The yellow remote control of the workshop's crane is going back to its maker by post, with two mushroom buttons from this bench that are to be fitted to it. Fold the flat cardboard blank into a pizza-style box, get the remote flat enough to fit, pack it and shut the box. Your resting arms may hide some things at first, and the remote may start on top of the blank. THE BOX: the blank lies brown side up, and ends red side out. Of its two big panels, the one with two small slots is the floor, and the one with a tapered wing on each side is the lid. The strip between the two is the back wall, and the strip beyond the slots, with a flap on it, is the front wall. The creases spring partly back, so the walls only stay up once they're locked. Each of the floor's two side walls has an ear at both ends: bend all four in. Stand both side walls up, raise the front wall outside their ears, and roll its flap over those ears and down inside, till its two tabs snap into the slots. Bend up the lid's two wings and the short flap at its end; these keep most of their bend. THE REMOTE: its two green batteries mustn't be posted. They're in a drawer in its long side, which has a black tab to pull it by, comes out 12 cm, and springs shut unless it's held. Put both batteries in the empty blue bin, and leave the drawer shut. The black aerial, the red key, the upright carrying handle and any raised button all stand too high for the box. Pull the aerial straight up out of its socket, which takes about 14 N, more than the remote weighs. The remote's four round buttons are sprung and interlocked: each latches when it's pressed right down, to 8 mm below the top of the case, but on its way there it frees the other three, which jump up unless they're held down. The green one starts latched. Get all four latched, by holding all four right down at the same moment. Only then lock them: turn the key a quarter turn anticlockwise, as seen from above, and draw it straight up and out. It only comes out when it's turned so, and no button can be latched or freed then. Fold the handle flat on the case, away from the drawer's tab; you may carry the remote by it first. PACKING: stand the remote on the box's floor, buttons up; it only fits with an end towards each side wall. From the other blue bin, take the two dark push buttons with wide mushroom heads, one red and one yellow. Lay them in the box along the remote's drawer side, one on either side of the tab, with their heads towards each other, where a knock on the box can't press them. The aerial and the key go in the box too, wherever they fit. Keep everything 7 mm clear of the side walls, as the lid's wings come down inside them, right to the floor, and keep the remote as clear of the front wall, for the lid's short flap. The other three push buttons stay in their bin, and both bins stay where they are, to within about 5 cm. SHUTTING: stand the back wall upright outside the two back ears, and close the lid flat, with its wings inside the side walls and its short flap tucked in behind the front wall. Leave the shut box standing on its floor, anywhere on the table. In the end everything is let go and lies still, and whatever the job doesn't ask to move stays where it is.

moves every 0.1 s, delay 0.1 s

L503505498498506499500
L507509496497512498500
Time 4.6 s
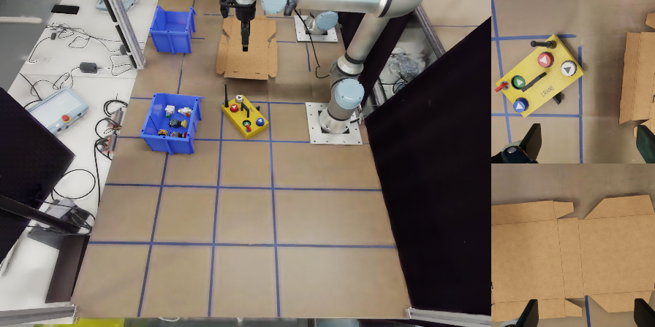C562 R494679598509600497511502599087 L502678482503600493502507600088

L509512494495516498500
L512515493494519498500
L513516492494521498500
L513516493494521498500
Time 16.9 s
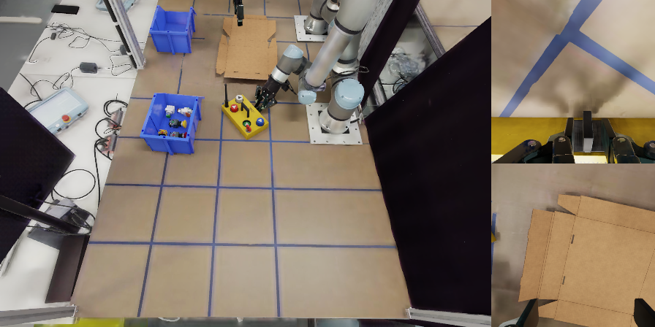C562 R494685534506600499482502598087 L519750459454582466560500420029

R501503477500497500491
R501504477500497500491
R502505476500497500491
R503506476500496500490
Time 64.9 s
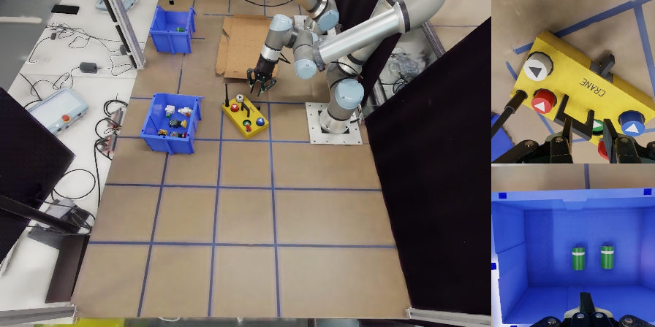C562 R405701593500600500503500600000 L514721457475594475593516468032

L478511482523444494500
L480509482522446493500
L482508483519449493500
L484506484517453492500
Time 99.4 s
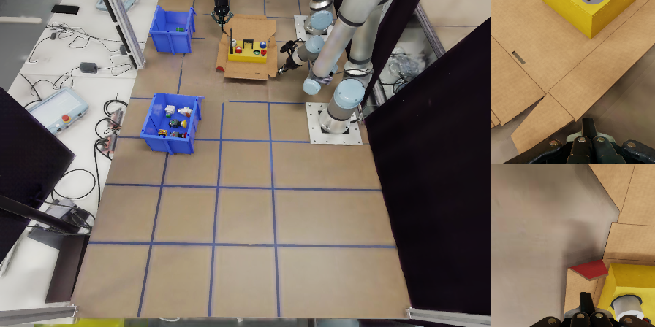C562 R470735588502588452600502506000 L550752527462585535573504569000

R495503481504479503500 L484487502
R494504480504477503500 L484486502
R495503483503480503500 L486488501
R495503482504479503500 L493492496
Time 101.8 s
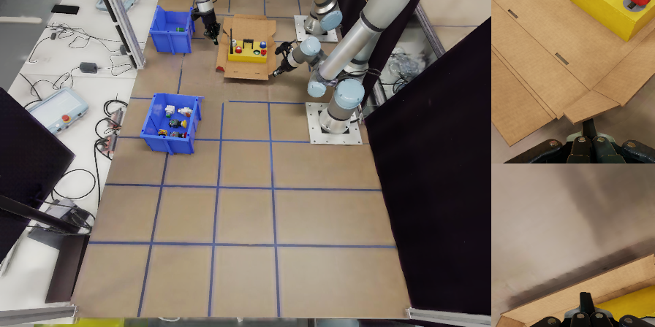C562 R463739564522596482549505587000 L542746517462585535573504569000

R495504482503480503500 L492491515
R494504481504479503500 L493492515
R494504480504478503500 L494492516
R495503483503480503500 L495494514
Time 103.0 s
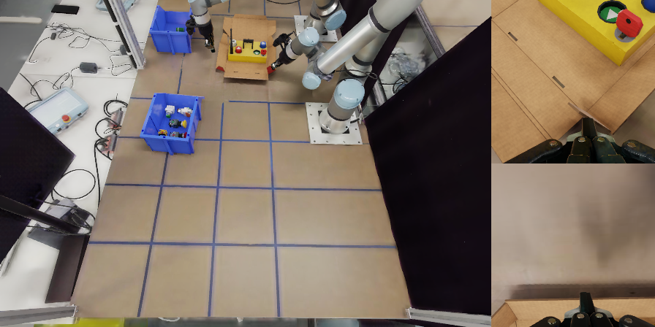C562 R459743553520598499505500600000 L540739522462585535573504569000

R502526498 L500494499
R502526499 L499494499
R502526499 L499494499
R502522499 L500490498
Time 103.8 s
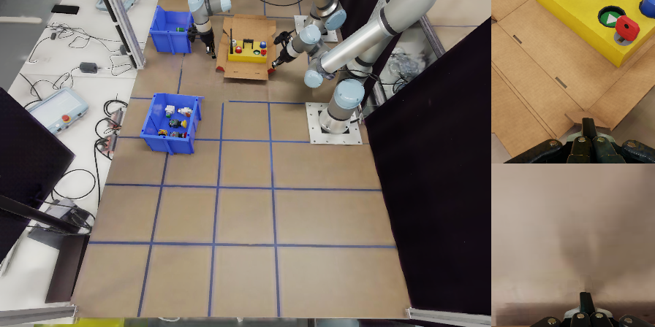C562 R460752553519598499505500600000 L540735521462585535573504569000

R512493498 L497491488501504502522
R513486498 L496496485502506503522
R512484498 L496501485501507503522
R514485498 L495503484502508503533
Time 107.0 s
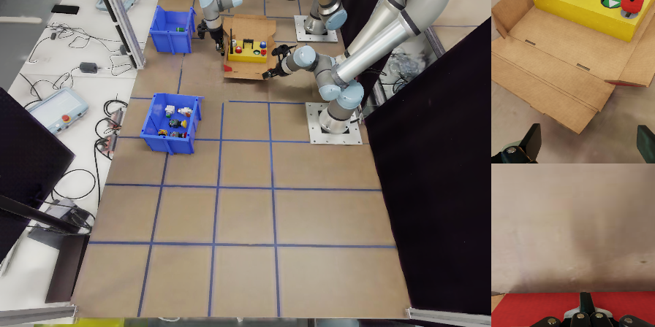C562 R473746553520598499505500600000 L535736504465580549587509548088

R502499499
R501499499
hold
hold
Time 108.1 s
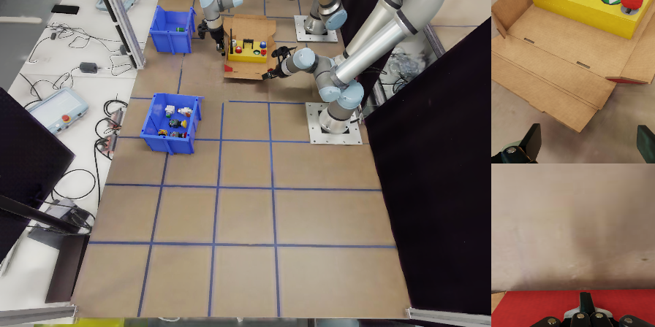C562 R474746552520598499504500600000 L535738504465580549588509547088

L500524501
L500525501
L500522501
L501522502500501497500
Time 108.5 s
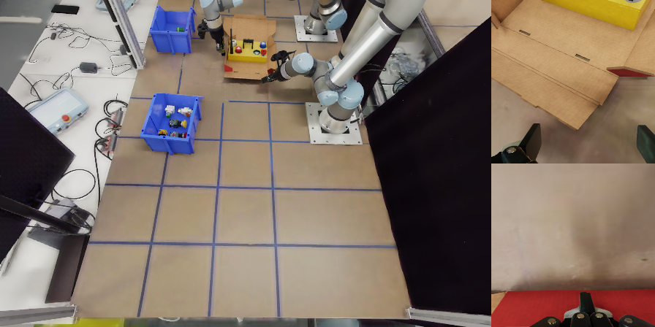C562 R474746552520598499504500600000 L535744504465580549588509547088

L501522503500501494500
L501517503500501494500
L500512505500500496500
L501508507
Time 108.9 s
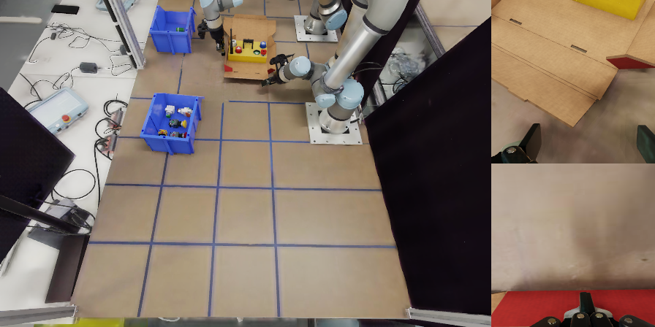C562 R473746552520598499504500600000 L536749504468581550588506547088

L502504512
L503502516
L504501519
L504500520
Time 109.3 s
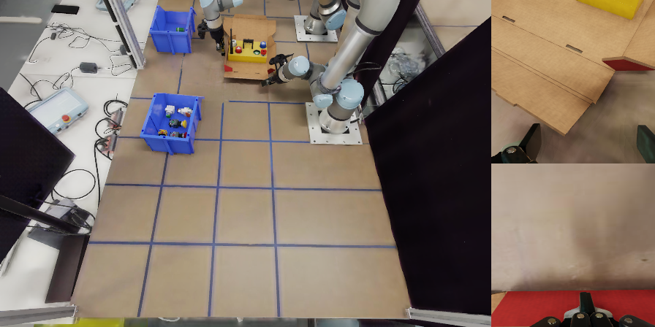C562 R473746552520598499504500600000 L536751507469581550588504547088

L504499521499499502500
L504497522499497504500
L503496523498496506500
L503494524498495507500
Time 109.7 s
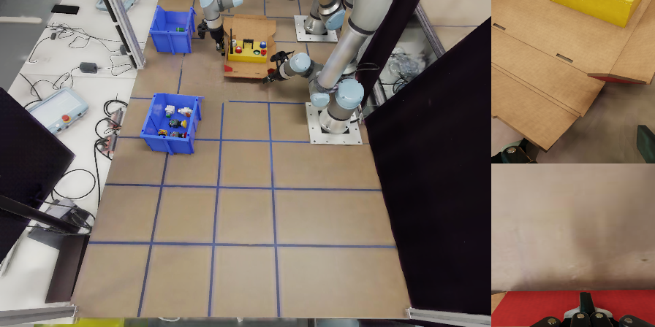C562 R473746552520598499504500600000 L537750513467581549587506548088

L502494521498495507500
L501495521497495506500
L500495521495494506500
L500495521494493506500
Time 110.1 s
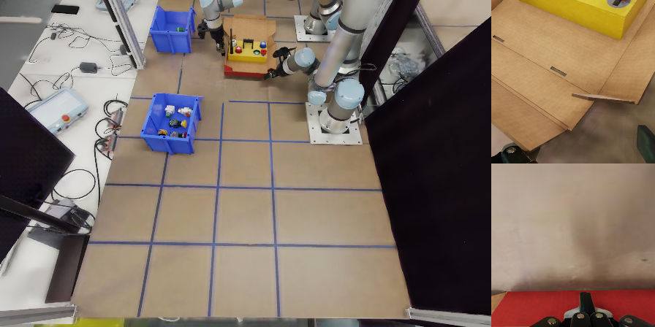C562 R473746552520598499504500600000 L538749517462580546585511551088

L499495522494492506500
L494495519494494503500
L488495517495495500500
L489496512496497499500
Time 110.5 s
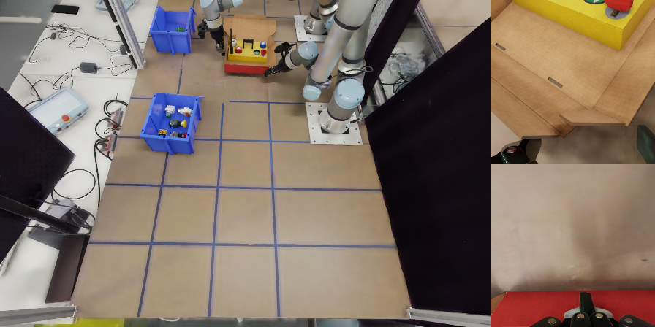C562 R473746552520598499504500600000 L538749522456581539582517555088

L485495510496498497500
L483495509496499496500
L486495507497499496500
L485495509496499495500
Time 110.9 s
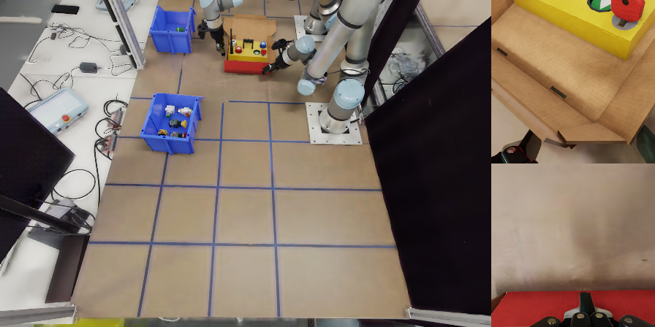C562 R473746552520598499504500600000 L535748524457583535581518556088

L484495510495499494500
L482495512494499493500
L482495512493499493500
L487495514492498495500
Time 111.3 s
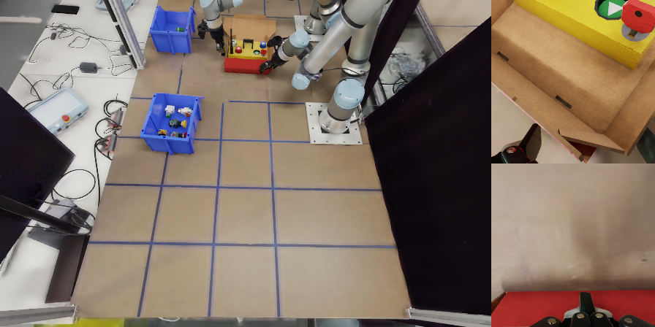C562 R473746552520598499504500600000 L531747526461587532581516556088

L491495516492498497500
L495492515490498504500
L497490514490498511500
L498489512489499516500
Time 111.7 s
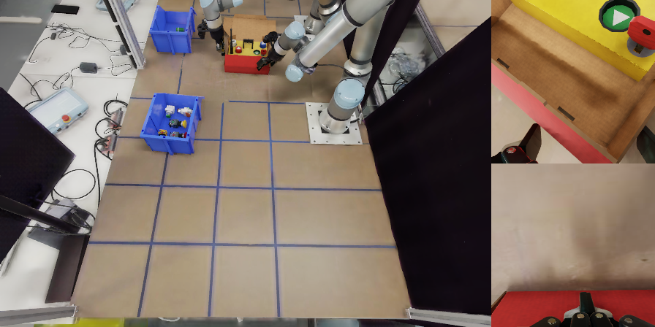C562 R473746552520598499504500600000 L528746530462590524581519556088

L499488511489499519500
L499489511489499520500
L500491512490499519500
L500492512491499516500
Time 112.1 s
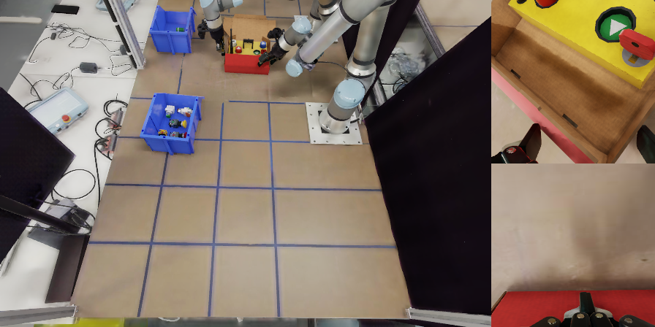C562 R473746552520598499504500600000 L528744532451586516577534554088

L500495513494499512500
L500497512496500507500
L500498512498500504500
L500499511
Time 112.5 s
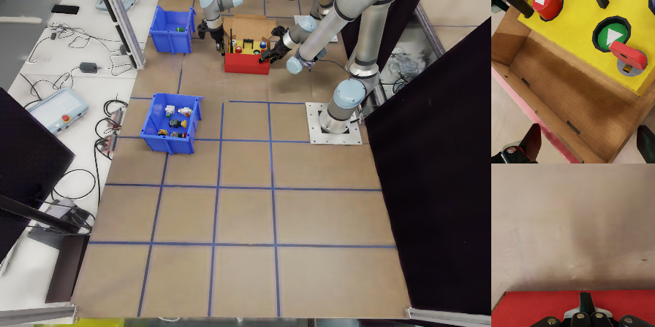C562 R473746552520598499504500600000 L528743535442581511572545552088

L500499510
L500500509
L500501508
L500501507
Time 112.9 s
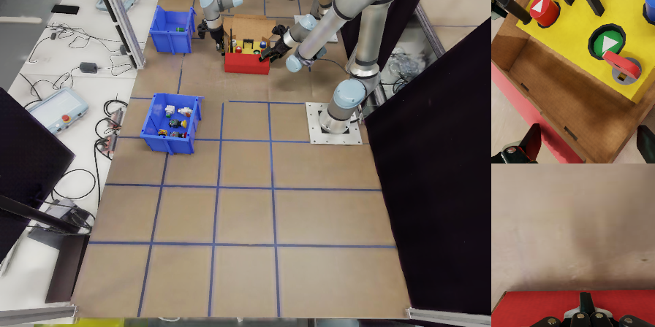C562 R473746552520598499504500600000 L528742537441580510572546552088

L500502506499501499500
L500502505
L501502505
L501502505
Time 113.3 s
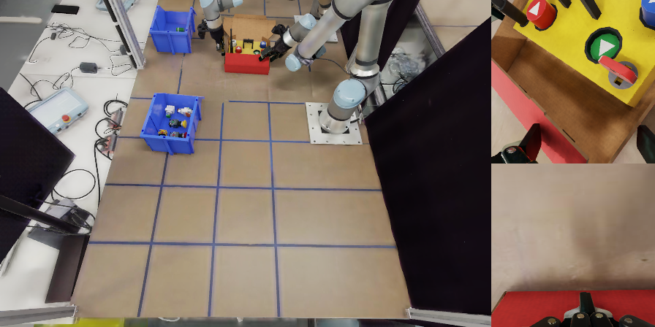C562 R473746552520598499504500600000 L528743538441580510572546551088

L501502505499501499500
L501502505
L500502505499501499500
L500502504
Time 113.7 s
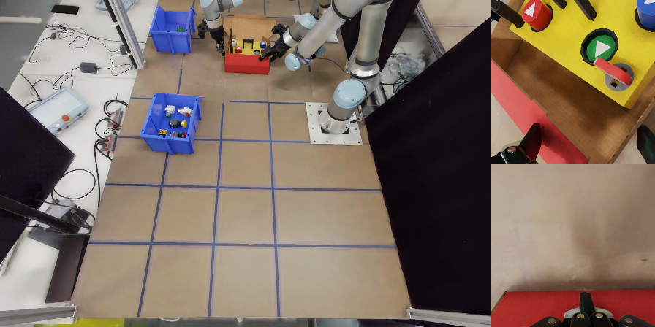C562 R473746552520598499504500600000 L529743539442581510573546551088

L500503504499502498500
L501503503499504497500
L501504503498504496500
L501504502498505495500
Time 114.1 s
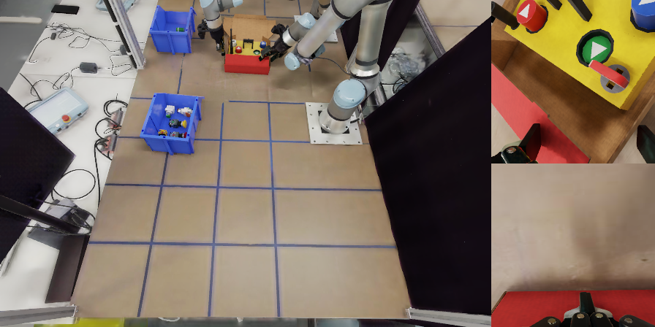C562 R473746552520598499504500600000 L529744540444582510575545548088

L500502502498504496500
L500501501498503497500
hold
hold
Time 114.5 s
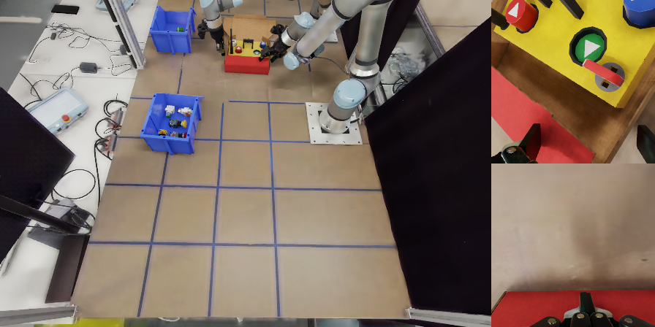C562 R473746552520598499504500600000 L529745540447584510578544546088

hold
hold
hold
hold
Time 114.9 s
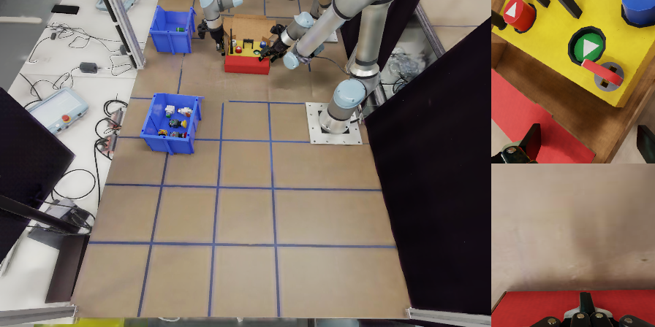C562 R473746552520598499504500600000 L529745540447584510578543545088

hold
hold
hold
hold
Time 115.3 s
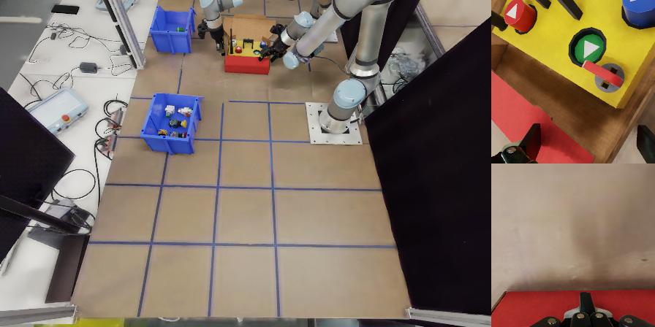C562 R473746552520598499504500600000 L529745540447584510578543545088

R496481495505500500515
R491463491510499500515
R491461485512499503530
R492466482512499505530
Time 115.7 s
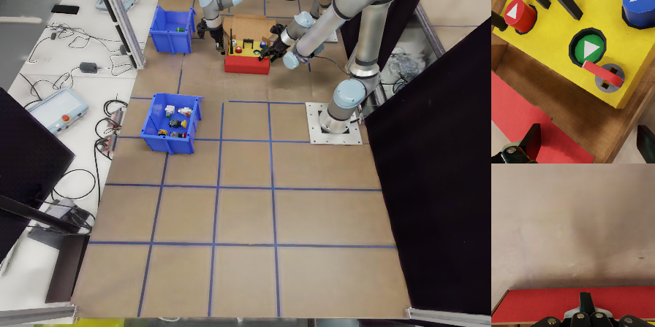C562 R472741551520598504504495600009 L529745540447584510578543545088

R495476479511499507521
R496484478509499508515
R497488478509499508506
R501491478508499508507
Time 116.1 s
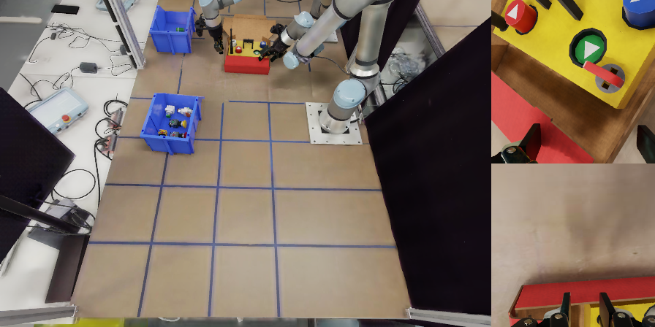C562 R471735547514598513504487599030 L529745540447584510578544545088

R504493478507499507507
R507495478507499506507
R509496478507499506507
R507497482505499504500
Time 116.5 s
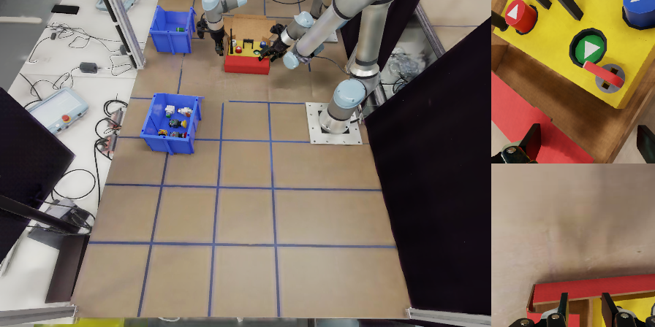C562 R472734542509598518504481598036 L529745540447584510578544545088

R508497482505499504508
R508497482505499504508
R509497481506499504508
R510497479506499505508
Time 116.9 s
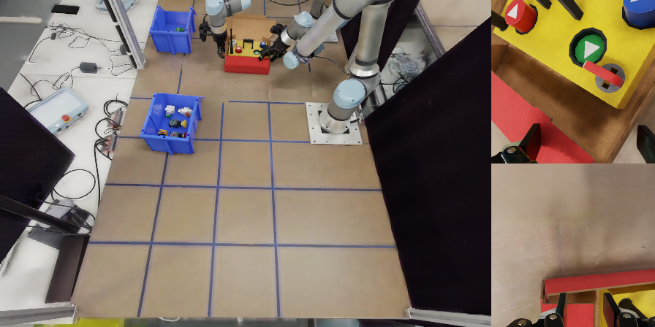C562 R474733538505597523504477597039 L529745540447584510578544545088

R508498483505500504500
R512499487505500503514
R515500490506500502514
R519500492506500501514
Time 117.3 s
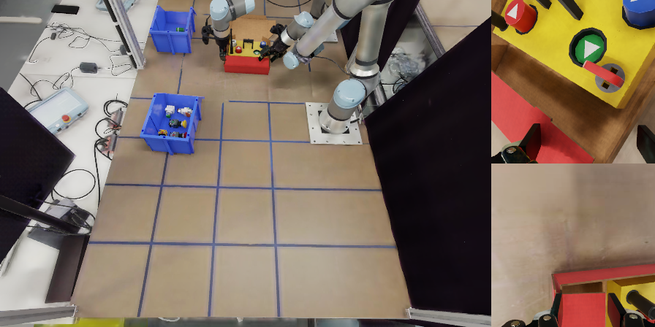C562 R477733533502596527505473596045 L529745540447584510578544545088

R522501493507500500514
R524501494507500499506
R524501494507500499500
R524500494507500499500
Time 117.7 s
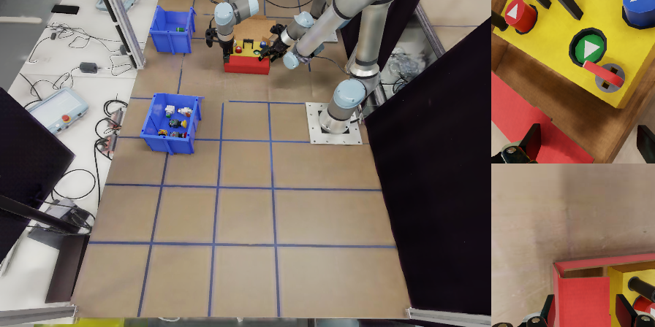C562 R482733532502594533505467594059 L529745540447584510578544545088

R519500496506500500500
R518504497505500500500
R518508499504500500500
R519511500503500500500
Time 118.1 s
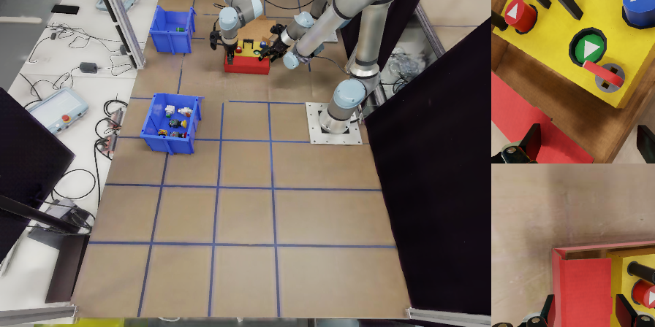C562 R486733531502593537505463593059 L529745540447584510578544545088

R519513501503500500500
R519513502503500500500
R515510501
R511512502
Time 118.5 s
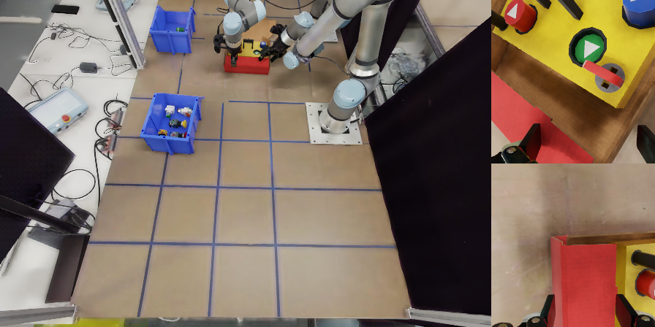C562 R491736531502592539504460592059 L529745540447584510578544545088

R507515502
R504518503
R502517502
R502515507
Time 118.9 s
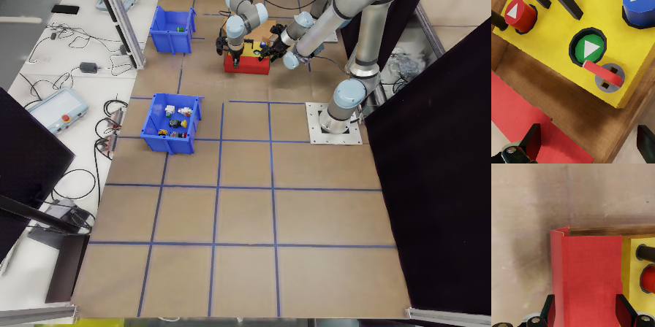C562 R493740532502591540505460591059 L529745540447584510578544545088

R501511511498500500500
R501508511
R500508508490500501494
R500509504483500501494
